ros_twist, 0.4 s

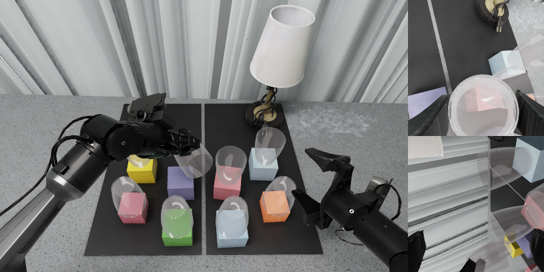R 258 -201 238, 86 40 -31, -37 6 -93, 99. L 337 55 229, 50 -51 -69, -22 -85 47, 62. Camera -22 4 699, 63 1 -77, 1 -100 0

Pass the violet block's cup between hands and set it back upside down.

right_twist: {linear: {x: -0.005, y: -0.002, z: 0.007}, angular: {x: 0.01, y: 0.00, z: -0.01}}
right_gripper: {position: 0.100}
left_twist: {linear: {x: 0.009, y: 0.018, z: -0.108}, angular: {x: 0.71, y: -0.28, z: -0.40}}
left_gripper: {position: 0.057}
